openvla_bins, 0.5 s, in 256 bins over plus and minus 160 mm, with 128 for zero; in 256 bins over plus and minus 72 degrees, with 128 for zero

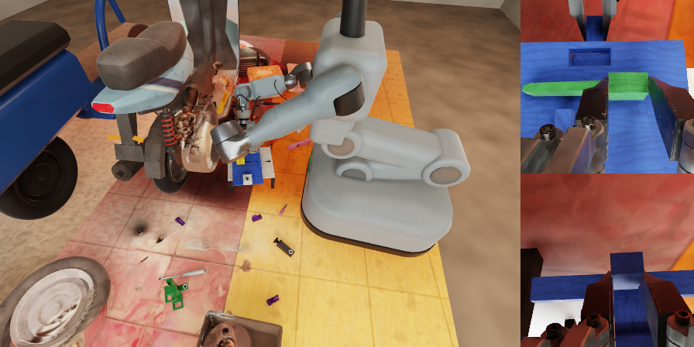R -86 -162 1517, 4 96 28, 100 -6 6, 18. L -52 -148 1420, -6 0 100, 100 -7 6, 25. Camera 1126, 0 -65 -76

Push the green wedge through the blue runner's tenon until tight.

128 134 128 139 128 129 0 128 129 128 128 128 128 0
